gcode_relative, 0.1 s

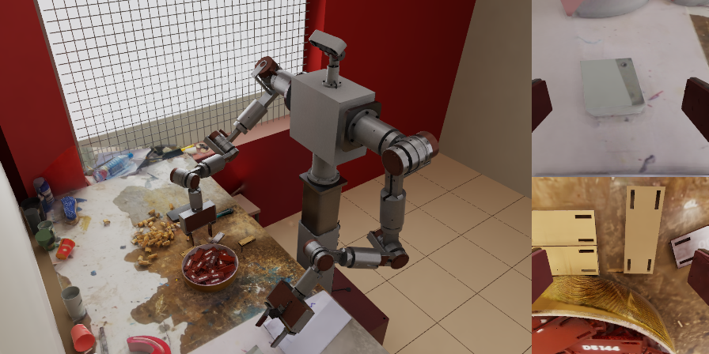R 504 -181 59, -1 3 -100, -99 -10 1, 83. L 544 416 130, 72 1 -69, 0 -100 -2, 84. Base. Camera 997 1127 1316, -44 -70 -56, -85 53 0

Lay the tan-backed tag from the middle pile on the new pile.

T1 G91 G1 X13.3 Y-3.0 Z-8.8 A-0.4 B-0.4 C0.0 S84.0
